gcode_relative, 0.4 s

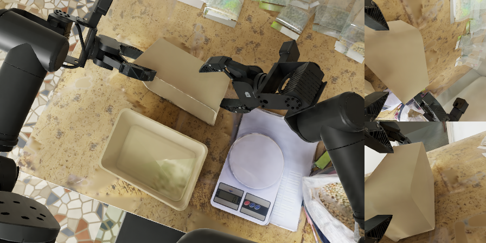R 422 113 144, 1 73 -68, -31 -64 -70, 108. L 423 256 142, 22 -82 -52, -57 -54 62, 108. Camera 149 78 845, 23 9 -97, 36 -93 0

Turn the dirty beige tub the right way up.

T1 G91 G1 X2.5 Y-0.6 Z-1.6
T2 G91 G1 X2.6 Y-0.6 Z-2.3 A-0.2 B-0.1 C0.0 S107.8
